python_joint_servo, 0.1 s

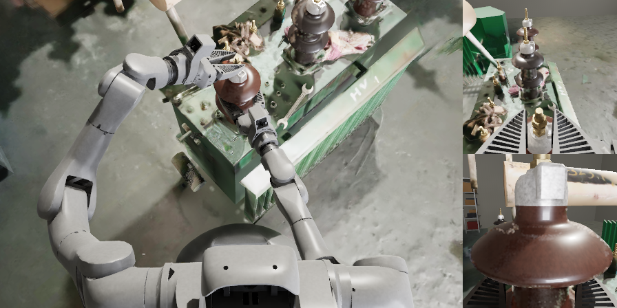R joints -56 2 -15 -80 -5 6 6, 635 14 196, 91 38 -17, 38 -92 0, 104. L joints 16 39 27 -110 -33 61 -33, 621 15 369, 46 -66 -59, -82 -57 0, 36. Camera -22 13 1410, 34 1 -94, -1 -100 -2
right.servo_j([-0.976, 0.039, -0.262, -1.396, -0.082, 0.098, 0.106])
right.gripper.move(0.104)
left.servo_j([0.281, 0.676, 0.478, -1.919, -0.574, 1.061, -0.575])
left.gripper.move(0.036)

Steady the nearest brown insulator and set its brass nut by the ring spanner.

right.servo_j([-0.974, 0.039, -0.262, -1.390, -0.082, 0.102, 0.106])
right.gripper.move(0.093)
left.servo_j([0.274, 0.672, 0.482, -1.914, -0.573, 1.061, -0.574])
left.gripper.move(0.031)
